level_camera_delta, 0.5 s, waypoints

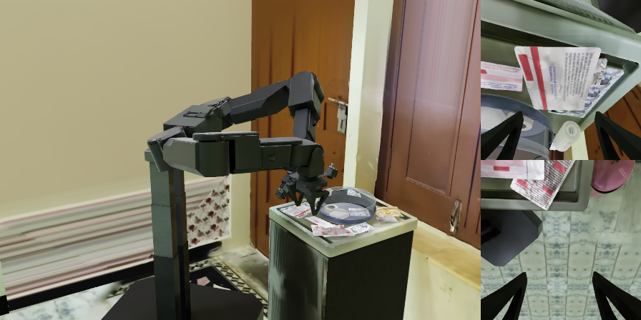R 192 674 1452, 0 100 0, 54 0 -84, 72. L 209 756 1681, 22 95 21, -72 1 70, 78. Base. Camera 804, 0 34 94, 100 0 0

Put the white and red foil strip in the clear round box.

R500500500500500500501 L497526502502501501501 B500500500
